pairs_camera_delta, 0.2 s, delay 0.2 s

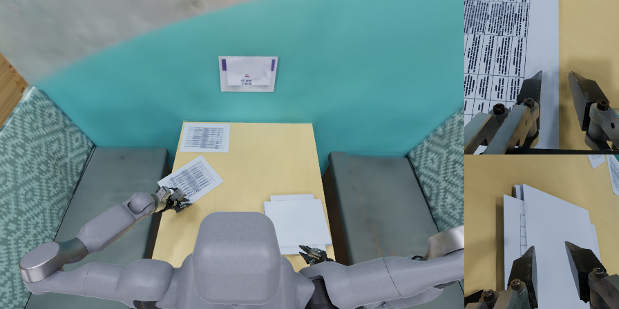R 285 395 1057, -54 -15 83, -10 -96 -24, 30. L -211 237 1265, 50 12 86, 62 65 -45, 25. Camera 1198, -2 -56 -83

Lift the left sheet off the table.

R: position x=+0 y=+0 z=+0 rotation rx=+0.1 ry=+0.0 rz=+0.0 grip=+1 | L: position x=-1 y=+8 z=+12 rotation rx=-0.1 ry=+0.3 rz=-0.1 grip=-25
